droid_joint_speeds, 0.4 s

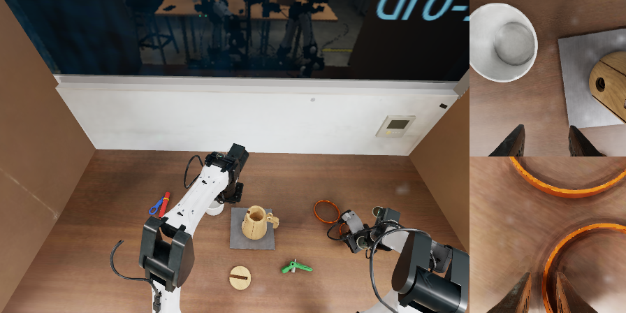R joints -28 103 48 -18 -24 -53, 334 -347 15, 43 23 -87, 47 -88 0, 17. L joints -23 111 104 -73 -7 -13, 385 107 181, 20 3 -98, -17 -98 -6, 30. Camera -45 70 889, 66 1 -75, 3 -100 1

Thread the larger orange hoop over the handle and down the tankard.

[-0.02, -0.05, 0.00, -0.06, -0.01, -0.02, 0.81, 0.30, -0.23, -0.20, 0.19, 0.10, 0.26, 0.67]
